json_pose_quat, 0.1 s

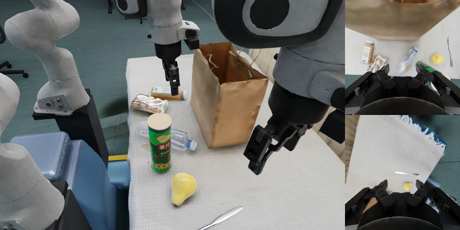R 538 -371 318, -1 0 -100, -89 -45 1, 85. L 408 10 226, 8 -1 -100, 9 -100 2, 80. Camera 330 -603 636, 10 75 -65, 99 -13 0
{"right": {"position": [0.538, -0.371, 0.318], "rotation": [0.004, 0.853, -0.522, -0.002], "gripper": 0.085}, "left": {"position": [0.408, 0.010, 0.226], "rotation": [0.007, 0.998, 0.045, 0.039], "gripper": 0.080}}

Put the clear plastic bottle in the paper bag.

{"left": {"position": [0.384, 0.009, 0.185], "rotation": [0.013, 0.996, -0.082, 0.043]}}
